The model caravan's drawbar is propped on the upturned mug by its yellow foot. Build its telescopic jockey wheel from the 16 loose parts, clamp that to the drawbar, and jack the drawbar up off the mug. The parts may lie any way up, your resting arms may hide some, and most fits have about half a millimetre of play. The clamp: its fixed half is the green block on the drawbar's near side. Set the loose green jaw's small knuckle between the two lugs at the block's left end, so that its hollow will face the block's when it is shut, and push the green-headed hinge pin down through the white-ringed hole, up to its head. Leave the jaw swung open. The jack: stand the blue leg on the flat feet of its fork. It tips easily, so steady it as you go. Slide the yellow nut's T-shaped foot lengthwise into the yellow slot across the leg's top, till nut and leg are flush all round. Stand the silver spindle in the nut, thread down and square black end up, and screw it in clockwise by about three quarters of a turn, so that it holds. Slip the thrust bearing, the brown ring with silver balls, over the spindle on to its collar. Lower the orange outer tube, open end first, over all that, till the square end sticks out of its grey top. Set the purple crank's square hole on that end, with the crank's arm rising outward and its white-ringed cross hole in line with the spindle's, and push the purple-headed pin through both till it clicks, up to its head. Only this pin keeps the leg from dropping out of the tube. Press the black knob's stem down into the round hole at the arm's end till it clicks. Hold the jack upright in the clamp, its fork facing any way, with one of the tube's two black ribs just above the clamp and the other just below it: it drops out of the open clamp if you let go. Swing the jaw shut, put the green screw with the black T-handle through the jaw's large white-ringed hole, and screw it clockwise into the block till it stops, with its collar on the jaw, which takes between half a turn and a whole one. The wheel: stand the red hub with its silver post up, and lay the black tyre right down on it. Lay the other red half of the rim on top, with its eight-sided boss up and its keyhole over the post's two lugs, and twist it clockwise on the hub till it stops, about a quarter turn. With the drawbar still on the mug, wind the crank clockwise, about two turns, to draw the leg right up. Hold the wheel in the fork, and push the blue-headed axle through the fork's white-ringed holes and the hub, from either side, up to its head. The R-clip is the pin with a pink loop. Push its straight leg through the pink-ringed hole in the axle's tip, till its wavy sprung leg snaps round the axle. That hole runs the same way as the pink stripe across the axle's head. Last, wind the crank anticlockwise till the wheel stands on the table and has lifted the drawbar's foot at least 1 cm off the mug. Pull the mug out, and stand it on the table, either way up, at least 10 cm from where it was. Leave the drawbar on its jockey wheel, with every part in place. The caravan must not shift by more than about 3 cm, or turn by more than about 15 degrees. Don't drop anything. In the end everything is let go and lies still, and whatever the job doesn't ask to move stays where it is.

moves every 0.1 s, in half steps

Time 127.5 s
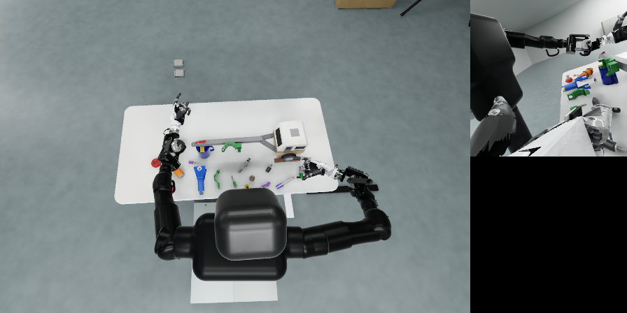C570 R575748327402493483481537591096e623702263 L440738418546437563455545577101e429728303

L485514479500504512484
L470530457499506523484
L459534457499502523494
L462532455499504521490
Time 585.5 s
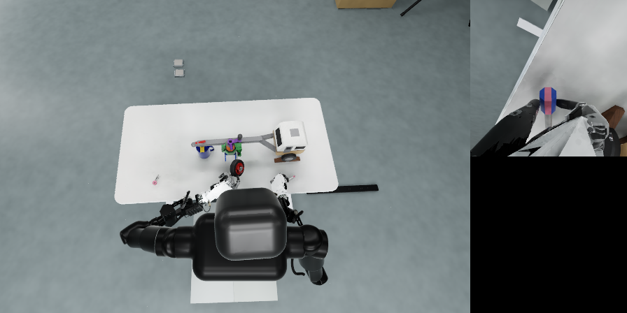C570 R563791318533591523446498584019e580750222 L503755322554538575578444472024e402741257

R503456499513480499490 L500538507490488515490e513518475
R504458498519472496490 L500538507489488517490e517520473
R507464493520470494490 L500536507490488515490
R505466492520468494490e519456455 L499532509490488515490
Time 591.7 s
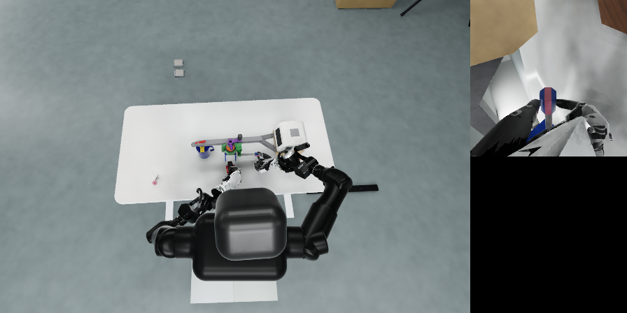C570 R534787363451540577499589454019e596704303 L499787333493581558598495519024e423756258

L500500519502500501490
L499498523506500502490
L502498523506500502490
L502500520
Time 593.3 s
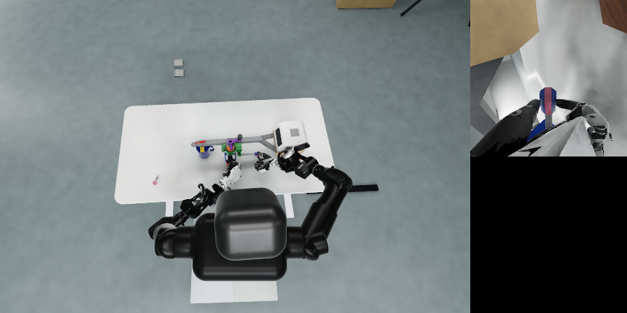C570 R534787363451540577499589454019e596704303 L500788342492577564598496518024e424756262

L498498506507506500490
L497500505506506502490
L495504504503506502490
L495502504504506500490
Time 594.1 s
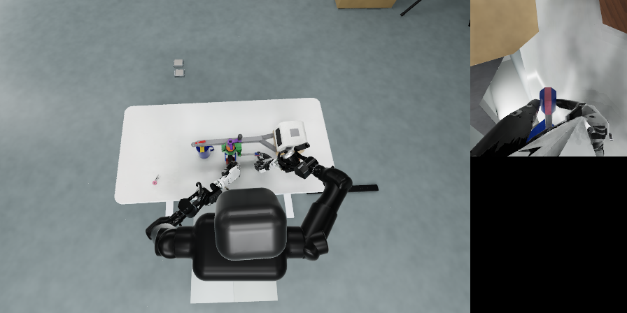C570 R534787363451540577499589454019e596704303 L499788343495573568599496511024e422755262

hold
L499502502503502499490
L498502503506504502490
L497504505506504502490
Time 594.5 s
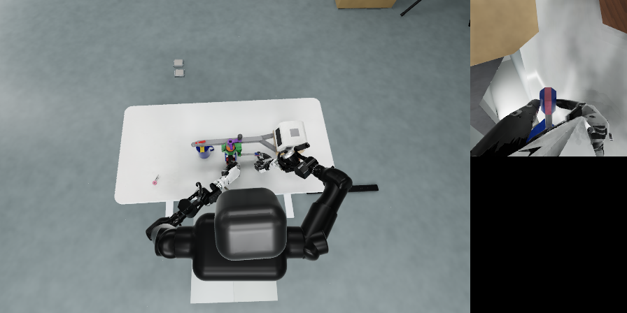C570 R534787363451540577499589454019e596704303 L499788344497571570599495510024e422755261

L497504505506504502490
L497504505506504502490
L497502505506504502490
L496504507509504501490
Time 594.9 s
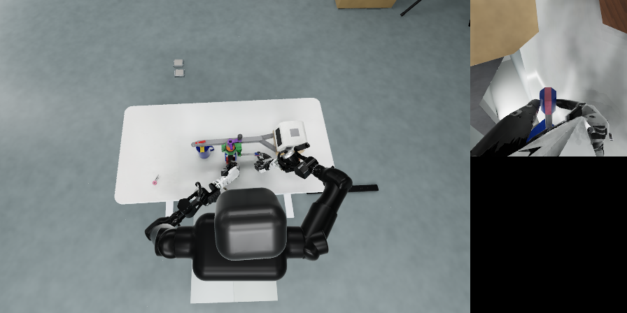C570 R534787363451540577499589454019e596704303 L498789345498568574600495507024e421755261

L496504510511502502490
L496504510511502502490e504504493
L498504511512502500490
L498506511510502499490
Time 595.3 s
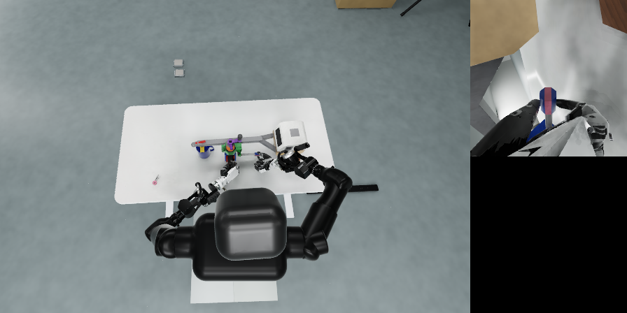C570 R534787363451540577499589454019e596704303 L498789347500561579600495504024e421755260

L496506510509502501490
L496504510509502501490
L498504511507500500490
L497502512506498502490
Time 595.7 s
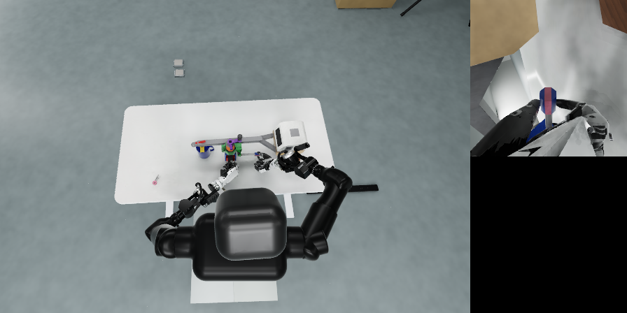C570 R534787363451540577499589454019e596704303 L498790348501557582600495502024e421755260

L497500512506498502490
L497500512507500500490
L498502511507500500490
L498502511506500502490
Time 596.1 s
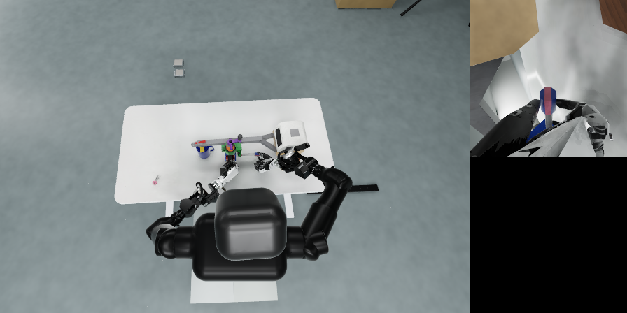C570 R534787363451540577499589454019e596704303 L498790350501553585600495502024e422755261

L497502512506498502490
L499502509
L500502504
L498500503
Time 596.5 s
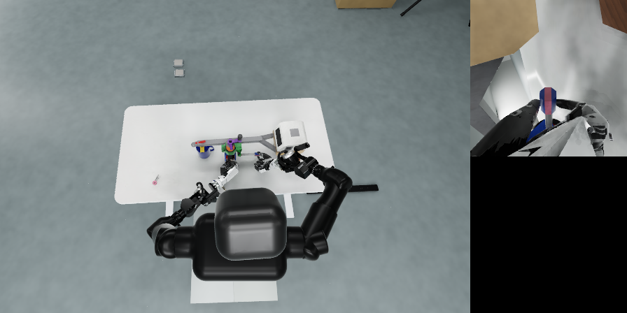C570 R534787363451540577499589454019e596704303 L498791352500551586600496503024e423755262

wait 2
R494500498
R489500498 L498498503
R483500496 L498498503
R482500495
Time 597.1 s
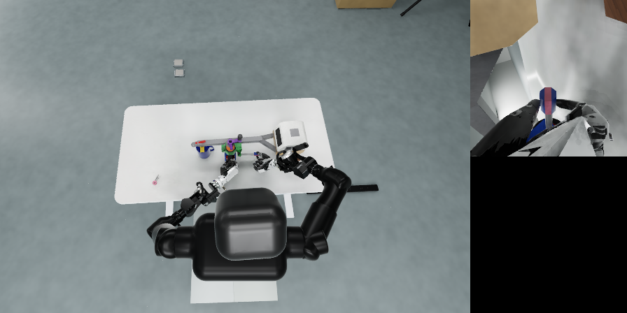C570 R532787363451540578499589454019e595704304 L498790352500551586600496503024e423755262

R482500495499502502490e486488510
R483500494e485486512
R481492500
R487496499
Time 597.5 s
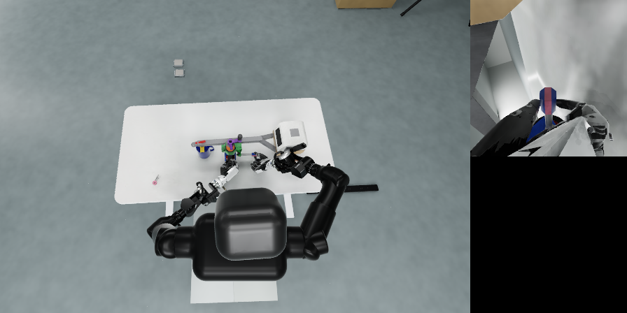C570 R529787363452539578498589454019e593703305 L497790352500551586600496503024e423755262

R495502497
R495502497
R496502500
R494500501e487488509
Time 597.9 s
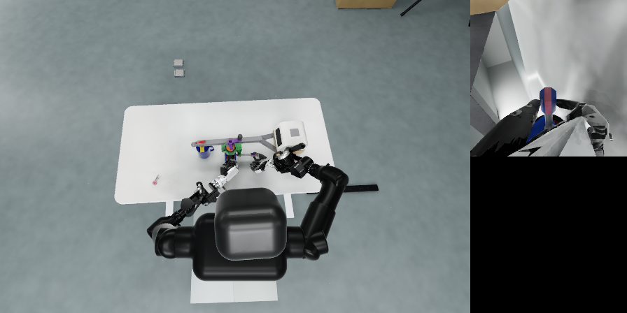C570 R529788362452540578498589454019e592702305 L497790352500551586600496503024e423755262

R496498500e487484509 Le493494507
R491490504 Le492494509
R493494500
R493500496
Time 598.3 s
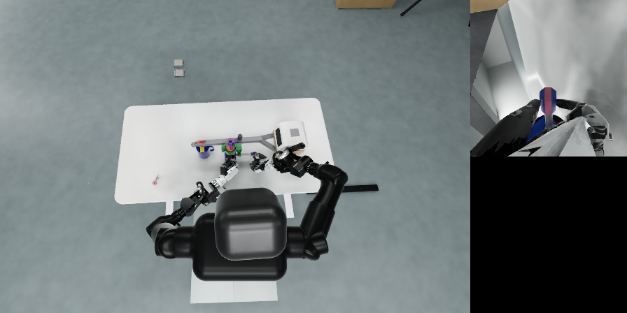C570 R528787363452540578498589454019e591701306 L497790352500551586600496503024e422755263

R493502496
R493502496
R492502497
R493500500e488492507
